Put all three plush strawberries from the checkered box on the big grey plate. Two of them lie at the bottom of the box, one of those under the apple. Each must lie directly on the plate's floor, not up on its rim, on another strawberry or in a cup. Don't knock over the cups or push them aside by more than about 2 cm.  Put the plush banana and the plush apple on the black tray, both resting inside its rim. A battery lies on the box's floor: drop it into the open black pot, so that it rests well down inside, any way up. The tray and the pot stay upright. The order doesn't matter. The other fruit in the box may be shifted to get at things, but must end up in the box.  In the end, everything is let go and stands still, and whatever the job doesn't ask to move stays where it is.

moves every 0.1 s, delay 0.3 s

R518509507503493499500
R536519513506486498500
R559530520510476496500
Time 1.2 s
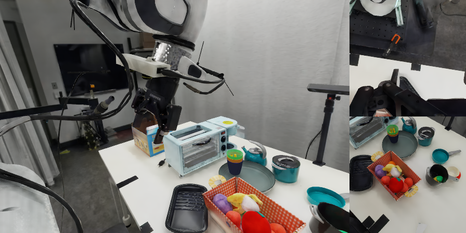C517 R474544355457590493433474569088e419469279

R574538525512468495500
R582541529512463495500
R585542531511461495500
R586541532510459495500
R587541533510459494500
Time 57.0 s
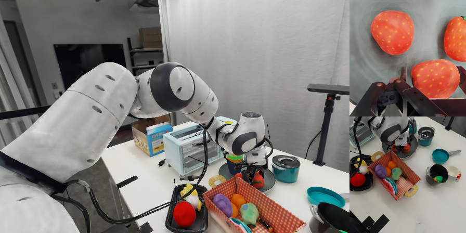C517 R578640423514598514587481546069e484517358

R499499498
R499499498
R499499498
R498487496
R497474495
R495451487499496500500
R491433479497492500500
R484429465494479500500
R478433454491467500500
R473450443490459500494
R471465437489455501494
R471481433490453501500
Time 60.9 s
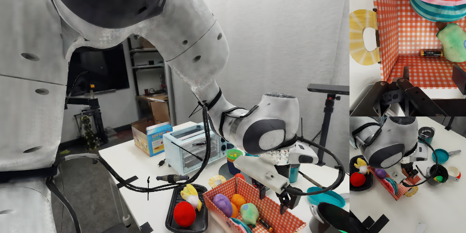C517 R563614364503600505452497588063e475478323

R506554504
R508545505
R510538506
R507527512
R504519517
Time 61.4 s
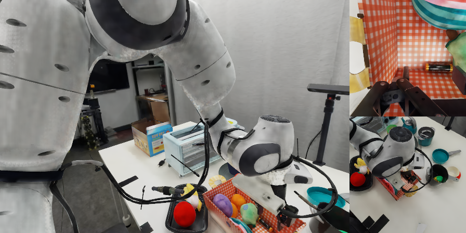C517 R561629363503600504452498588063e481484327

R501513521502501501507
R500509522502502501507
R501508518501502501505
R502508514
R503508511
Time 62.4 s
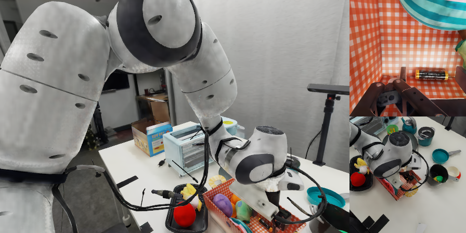C517 R560638368503600505450497587070e486490331

R503505503
R502503501
hold
R499499498
R499498497
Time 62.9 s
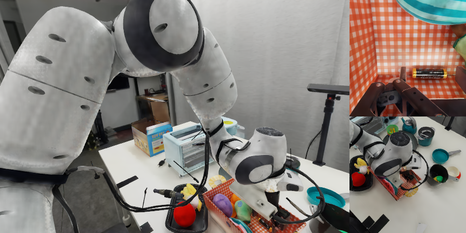C517 R561640371503600505452497588070e487491333

R498497497
R498497498
R498497499
R498497500
R498497500
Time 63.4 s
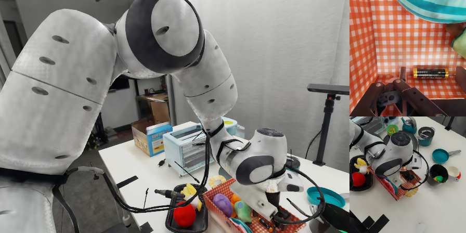C517 R562640370503600505453497588070e487492333

R499497500
R498502500
R498507500
R498511500
R498515500
R498514500501500499460
R499512501501500499460
R501508502501499499460
R501506502501499498460
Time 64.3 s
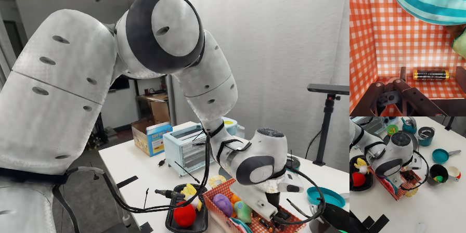C517 R561641370502600504453497588069e487492334

R501505502501499498460
R501505502501499498460
R501497499501499498460
R500489496
R500475492
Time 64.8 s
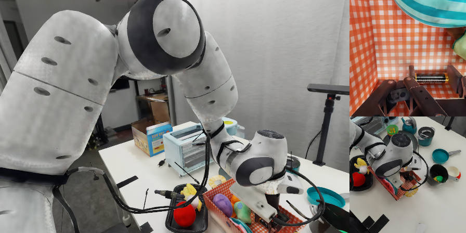C517 R561642370501600504453497588049e487493334

R500462487
R502443484
R504429483
R507423485
R508424487
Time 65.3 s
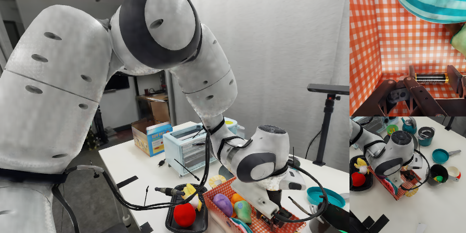C517 R562636369502600505454496589049e485489331

R504449490
R501474493
R499494496
R498505496
R499507496
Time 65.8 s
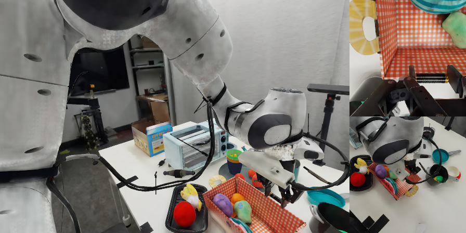C517 R566610366502600507453495588049e475478322

R501506497
R503503499
R504501500
R504500501
R504500501
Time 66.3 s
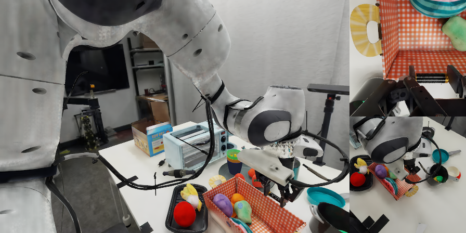C517 R565609364501600505453496588049e474477322

R502500501
hold
hold
hold
hold
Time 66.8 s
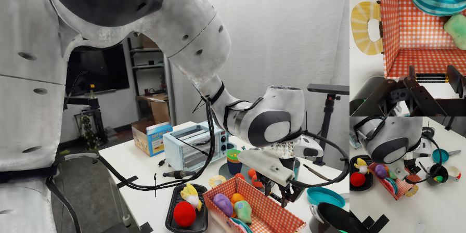C517 R566610365503600505453497588049e475477322

R513499498500492499490
R527498496499483498490
R538498495498471497490
R545499493498463496490
R546501494497458497490
R544502496497456497490
R543503498496455497490
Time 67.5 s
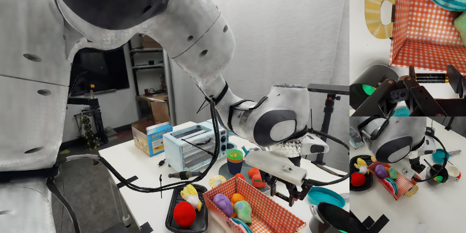C517 R572609364506600504438500578049e477479322

R542504499496454497490
R542505499496454498490
R542506498496454498490
R544510498495456498490
R545513497495458498490
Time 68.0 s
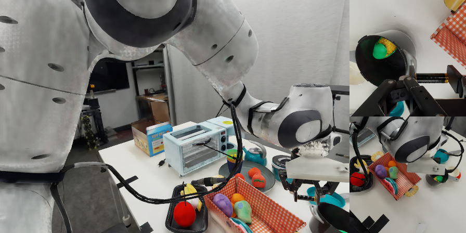C517 R586609361511599503409509540049e484484322

R540515499497468500490
R535516500498478501490
R524511501500488502490
R514506503501493502490
R507501504501496503490
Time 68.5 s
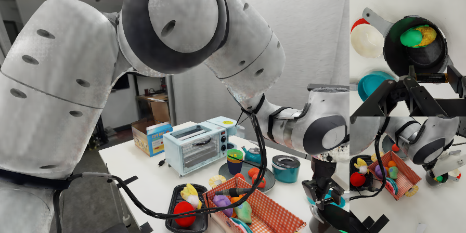C517 R602613359515599503402516485049e494492321

R502498503501497503490
R501497503501497503490
R500498502501497503490
R501499501501498502490
hold
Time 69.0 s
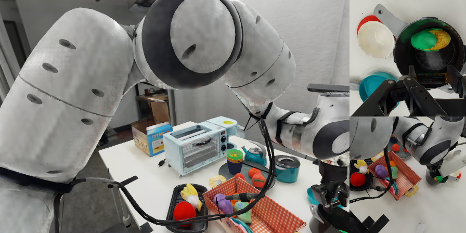C517 R607615359515599503404516479049e498496322

hold
hold
hold
hold
hold
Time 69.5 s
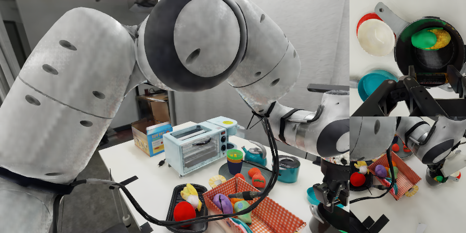C517 R607615359513599504404514477049e498497320

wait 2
R500504500
R500509501
R500512501
R501514502
R503510502
R504506503
